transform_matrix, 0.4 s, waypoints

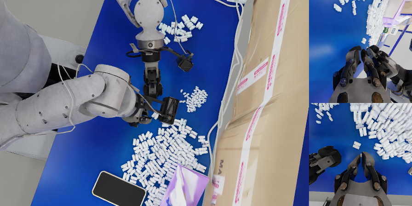R 386 -24 28, 33 1 -95, 3 -100 -1, 3. L 393 45 32, 28 -76 -59, 20 -55 81, 0. Camera 446 -127 790, -5 19 -98, 96 27 0
right matrix: 0.945 0.026 0.327 0.386 0.022 -1.000 0.015 -0.024 0.327 -0.006 -0.945 0.028; gripper: 0.003
left matrix: 0.939 0.205 0.275 0.393 0.343 -0.550 -0.761 0.045 -0.004 0.810 -0.587 0.032; gripper: 0.000

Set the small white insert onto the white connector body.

right matrix: 0.837 0.483 0.257 0.400 0.452 -0.875 0.173 -0.026 0.309 -0.028 -0.951 0.034; gripper: 0.000
left matrix: 0.939 0.204 0.275 0.393 0.343 -0.550 -0.761 0.042 -0.004 0.809 -0.587 0.031
